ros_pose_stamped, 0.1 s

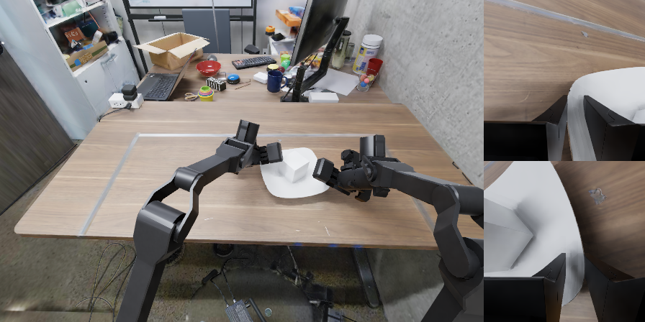R 470 -235 59, 55 30 -78, -15 -88 -45, 13. L 576 -28 61, 65 -40 -65, -14 -90 41, 13. Camera 13 23 632, 69 2 -72, 2 -100 -1
right_pose: {position: {x: 0.4699, y: -0.2354, z: 0.0587}, orientation: {x: -0.934, y: 0.138, z: -0.263, w: 0.201}}
right_gripper: {position: 0.0130}
left_pose: {position: {x: 0.5765, y: -0.0277, z: 0.0609}, orientation: {x: 0.908, y: 0.007, z: 0.354, w: 0.223}}
left_gripper: {position: 0.0126}

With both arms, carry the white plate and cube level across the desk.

right_pose: {position: {x: 0.4699, y: -0.2355, z: 0.0593}, orientation: {x: -0.934, y: 0.138, z: -0.263, w: 0.200}}
right_gripper: {position: 0.0003}
left_pose: {position: {x: 0.5765, y: -0.0276, z: 0.0611}, orientation: {x: 0.908, y: 0.007, z: 0.355, w: 0.222}}
left_gripper: {position: 0.0004}
